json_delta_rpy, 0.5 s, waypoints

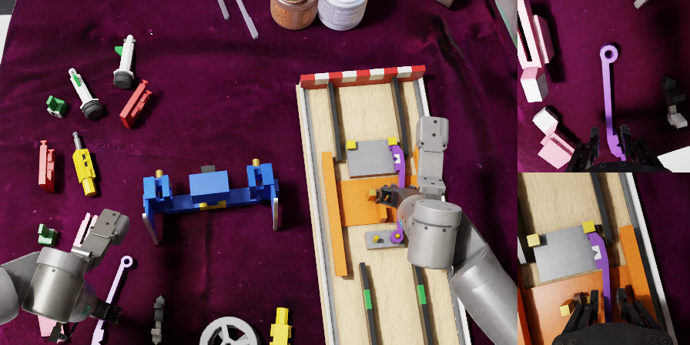R 464 -205 43, 49 -2 -87, -5 -100 0, 23. L 241 266 41, 0 -1 -100, -25 -97 1, 27. Camera 126 13 1113, 32 2 -95, 6 -100 0

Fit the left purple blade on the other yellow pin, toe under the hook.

{"right": {"position": {"x": -0.1, "y": 0.0, "z": -0.1}, "rotation": {"roll": 0.1, "pitch": 0.0, "yaw": 0.1}, "grip": 0.33}, "left": {"position": {"x": -1.1, "y": -0.4, "z": -25.9}, "rotation": {"roll": -0.1, "pitch": 0.3, "yaw": 0.1}}}
